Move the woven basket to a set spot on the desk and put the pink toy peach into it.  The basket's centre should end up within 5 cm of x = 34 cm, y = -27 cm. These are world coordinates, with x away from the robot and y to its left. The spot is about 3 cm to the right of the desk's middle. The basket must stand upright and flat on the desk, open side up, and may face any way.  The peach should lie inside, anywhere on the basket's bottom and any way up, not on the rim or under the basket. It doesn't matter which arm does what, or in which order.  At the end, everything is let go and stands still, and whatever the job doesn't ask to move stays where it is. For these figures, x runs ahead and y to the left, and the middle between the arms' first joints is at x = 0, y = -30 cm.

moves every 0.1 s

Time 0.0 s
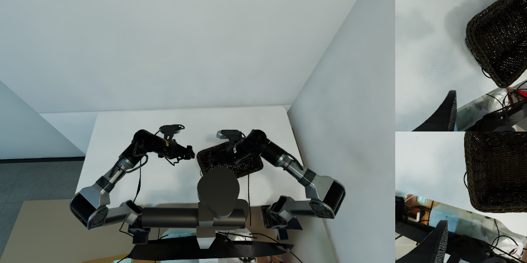C559 R519700330464593508592534519100 L480701339544588519589461475100

R507501503503500501500 L504506500498497501500
R515503506505501502500 L508512500496493502500
R532505513508502499500 L516526500491485504500
R545504519511503497500 L523537501488479505500
R559506524512503493500 L530549501484473506500
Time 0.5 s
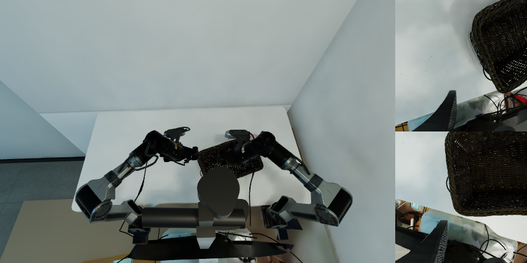C559 R530703333467593514594530518100 L485710338536592515593465495100

R568507528513503490500 L534556501483469507500
R572509529513503488500 L532558501485473506500
R574510528512502487500 L529557500489478505500
R574510528513502488500 L520545501494487502500
R574509529514502489500 L514533501498493500500
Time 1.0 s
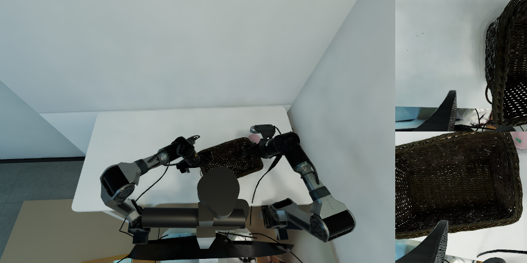C559 R560708345483594529598513514100 L496732338524597507592475530100

R567507527514501490500 L507517501
R561506524513501491500 L504507500
R544503519511500493500 L502502499
R532501515509500495500 L502501499
R517499509506500498500 L501501499
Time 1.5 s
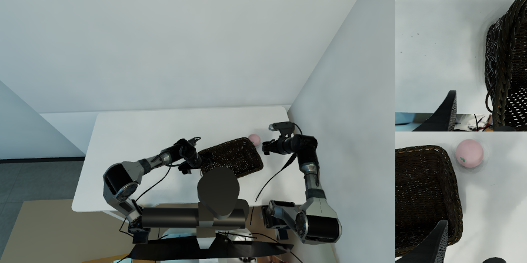C559 R581711352494591541599501513100 L497735338524597507591474531100

R507499505504499499500
R502499503
R501499503
R501499503
R500499503
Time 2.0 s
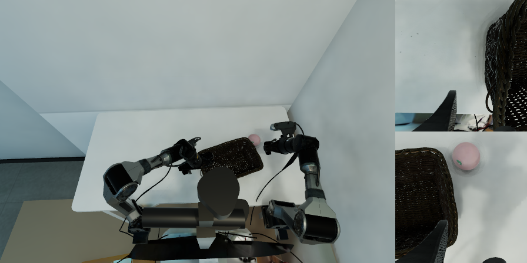C559 R582711353494590543599500514100 L498735338525597507591474531100

hold
hold
hold
hold
hold
L504508500
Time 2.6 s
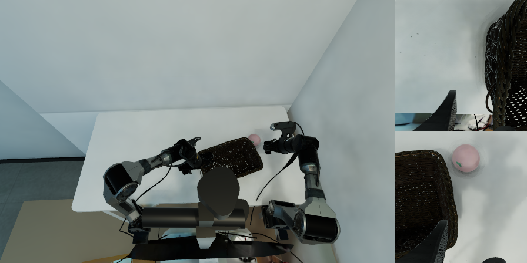C559 R582711354494590544599500514100 L498736338525597508591474531100

L508517500500499501500
L511532501500499501472
L513542503500499501472
L511539504500499500464
L509531504500500500477
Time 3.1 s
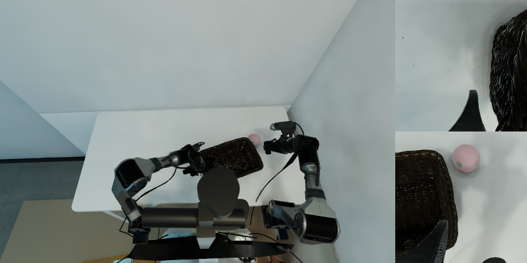C559 R582711354494590544599500514100 L502749339523597508592476532057

L506516502500500499460
L503507501500500499460
L501503500500500500463
L501502499499500500482
L501502499499500500489
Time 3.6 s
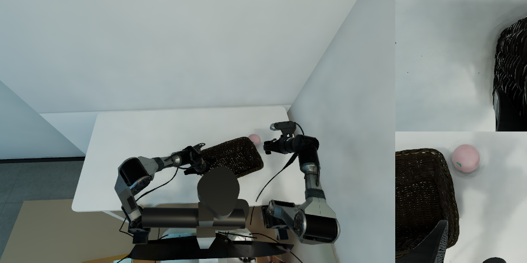C559 R582711354494590544599500514100 L502752340523597508591475532012

L501502499499500500489
L499496501499500500489
L497489502
L487478507
L479467512
L466465520
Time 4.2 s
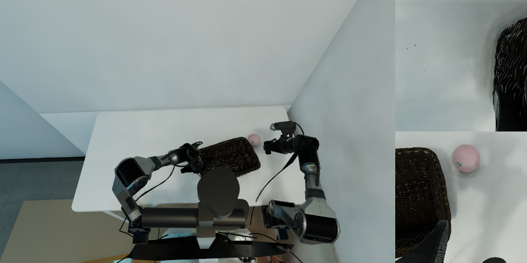C559 R582711354494590544599500514100 L496748340520598505593480532012

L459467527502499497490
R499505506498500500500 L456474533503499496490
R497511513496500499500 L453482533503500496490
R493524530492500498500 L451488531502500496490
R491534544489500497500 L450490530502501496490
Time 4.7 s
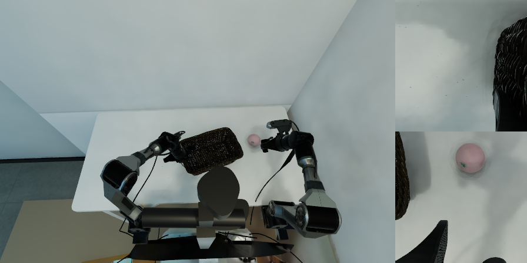C559 R579716359493592538599501515100 L476744353521598505592479533012

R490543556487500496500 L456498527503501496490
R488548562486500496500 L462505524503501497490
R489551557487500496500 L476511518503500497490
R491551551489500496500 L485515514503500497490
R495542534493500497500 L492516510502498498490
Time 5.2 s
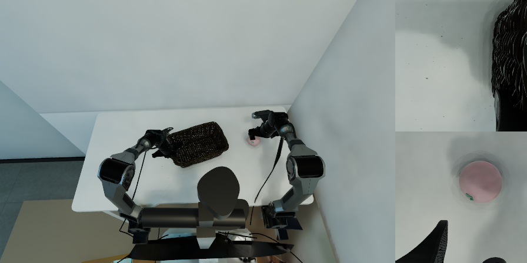C559 R574737381497598520599500516100 L463748360523597507592476531012

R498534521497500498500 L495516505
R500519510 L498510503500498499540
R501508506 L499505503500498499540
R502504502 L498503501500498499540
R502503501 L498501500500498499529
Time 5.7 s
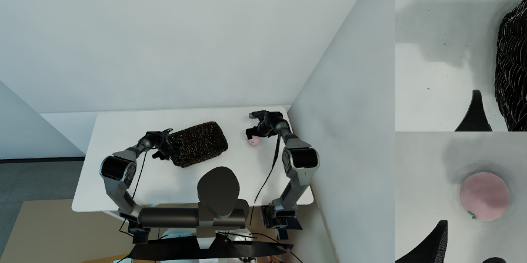C559 R573742385497598519599500516100 L462752361523597507592475531060

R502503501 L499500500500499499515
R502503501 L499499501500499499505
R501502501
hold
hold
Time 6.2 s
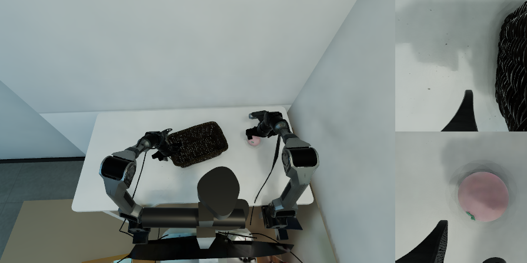C559 R574743385498598518599499516100 L462752361524597508591475532069

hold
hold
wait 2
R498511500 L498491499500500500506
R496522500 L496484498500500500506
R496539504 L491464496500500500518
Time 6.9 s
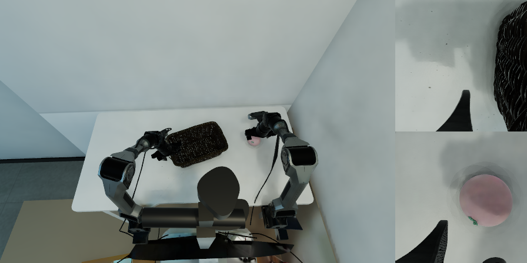C559 R573747386499598518599499516100 L461749361525596508591474532078

R497551506 L487448495499500500515
R498547506 L474440489503500500517
R499537505 L462439482505500500511
R500520503500500500460 L454452475509501500506
R500509501500500500460 L450465470510502500500
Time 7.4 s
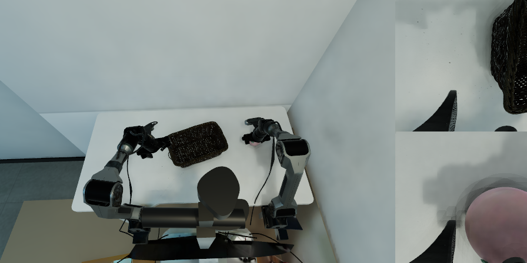C559 R573762388499598517599498516076 L448727355526595516590470531099

R500504499500500500460 L460480474509502500500
R500502499500500500460 L473488480506502499500
R500502499500500500460 L487494488503502499500
R500502500500500500460 L496497493
R500494500500500500460 L500499495
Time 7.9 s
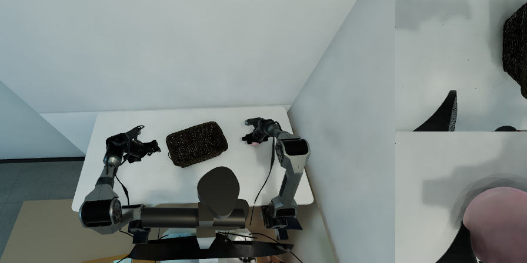C559 R573763388499598517599498516061 L438722350527593523590467528099

R500485500 L501499496
R497466499 L501499496
R493447499 L501500497
R483431499 L501500497
R474425497
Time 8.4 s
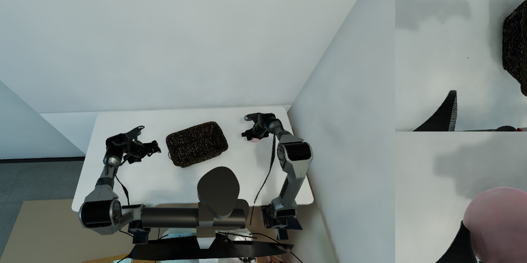C559 R569748387499599516599498516061 L439722349528593523590467527099

R467431494
R465438492
R473452492
R481463494
R491476496
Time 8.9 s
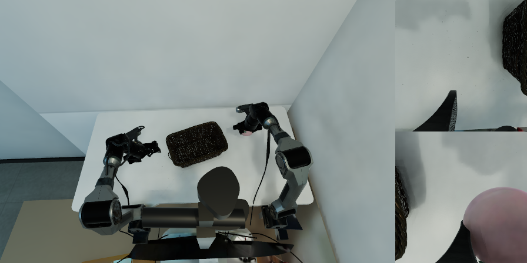C559 R556730385499599516599498517061 L439722349528593523590467527099

R497484498
R501488499
R501489499
R502489500
R502489500
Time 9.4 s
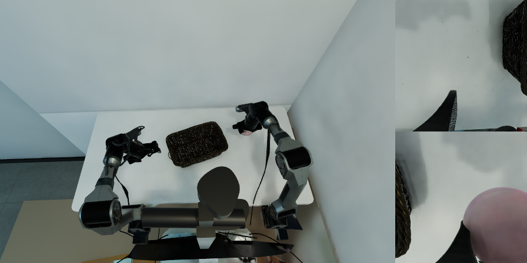C559 R556729385499599516599498516061 L439722349528593523590467527099

R501491500
R500494500
R500497500
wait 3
R492500499501499501490
R483500497
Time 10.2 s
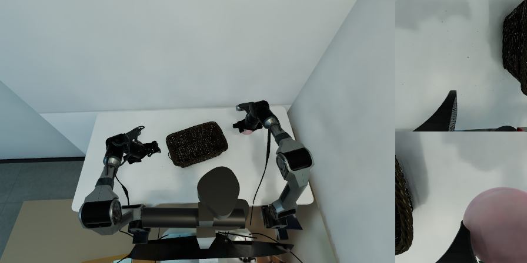C559 R555726385499599517599498516061 L439722349528593523590467527099

R464500494501498502490
R448501492502497504490
R433502491502496505490
R424503490503496506490
R419505490503496506490
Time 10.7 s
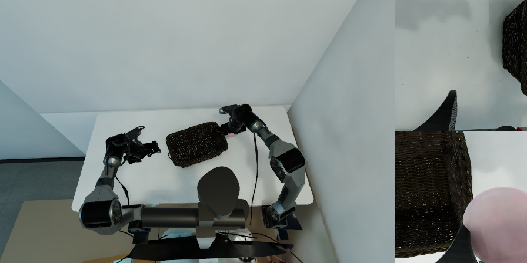C559 R532725380493598520598503522061 L439722349528593523590467527099

R418506490502496505490
R419509490502496505490
R421511490502496505490
R433531492499497502490
R443550497497497499490
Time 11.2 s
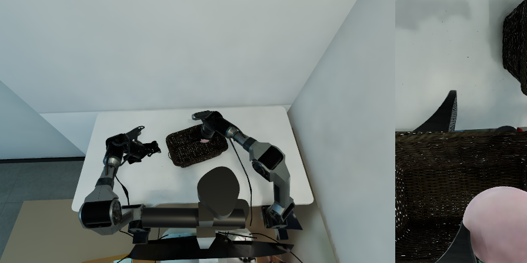C559 R500730375486597521596508528061 L439722349528593523590467527099

R466566501495499496490
R483572505495500495490
R494560506496500496490
R497547505498500497490
R499534503
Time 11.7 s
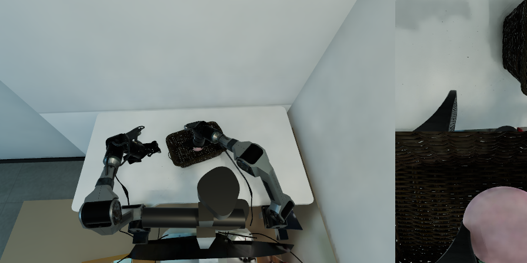C559 R493752375492599515596504529061 L439722349528593523590467527099

R500528502
R501520501499500500533
R501515501499500500533
R502511500499500499526
R502511499499500499506
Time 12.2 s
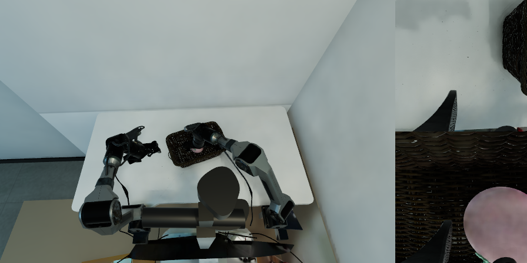C559 R493756376491598515596504528092 L439722349528593523590467527099

R502511499
R502511499
R503510499
R503508499
R502505499
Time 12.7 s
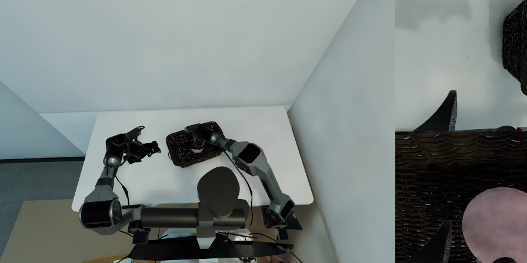C559 R493758376492599515596504528092 L439722349528593523590467527099

R501502499
hold
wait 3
R500491499
R501482497
R503461494501500501500
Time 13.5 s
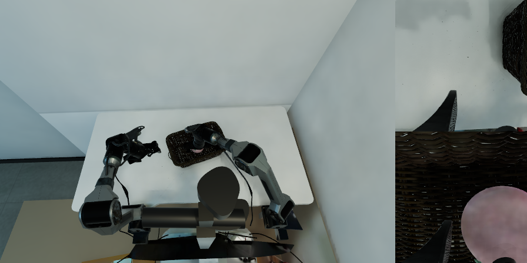C559 R493757375492599514596503528092 L439722349528593523590467527099

R504441491502500503500
R508425486504500505507
R511418482505500506507
R518426474505500505500
R524438467504500504500
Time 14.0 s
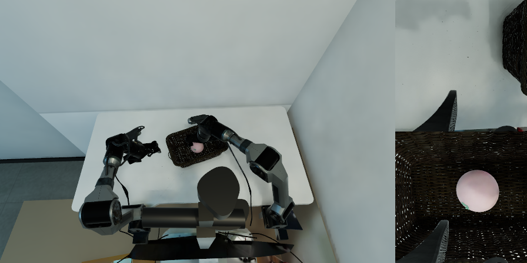C559 R498728370486597521596508528099 L439722349528593523590467527099

R524458470502499503500
R520472476
R512485486
R506492491
R502495494
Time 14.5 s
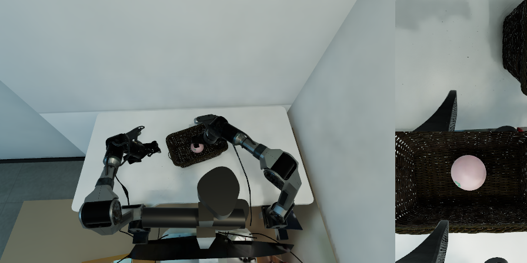C559 R504720364484596523595510528099 L439722349528593523590467527099

R501496495
R501496496
R501496496
R501496496
R500497497
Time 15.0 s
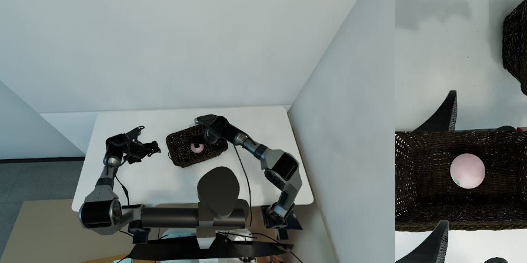C559 R505719363484596523595509528099 L439722349528593523590467527099

R499499498
hold
hold
hold
hold
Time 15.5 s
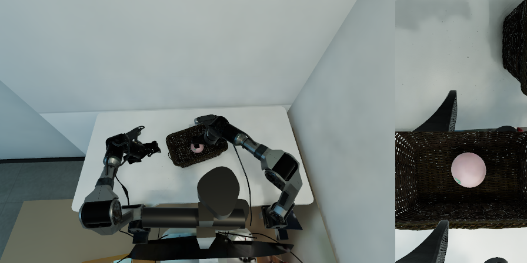C559 R505719363484596522595510528099 L439722349528593523590467527099

hold
hold
hold
hold
hold
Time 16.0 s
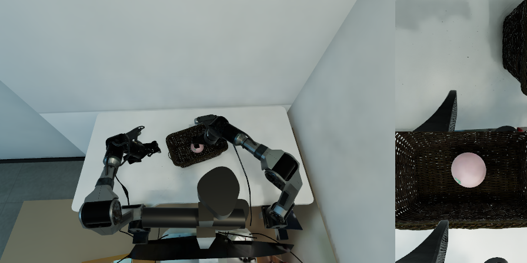C559 R505719363484596522595510528099 L439722349528593523590467527099

hold
hold
hold
hold
hold
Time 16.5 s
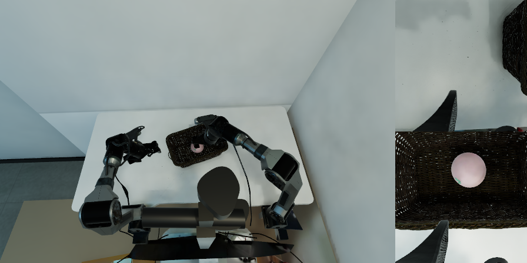C559 R505719363484596522595510528099 L439722349528593523590467527099

done
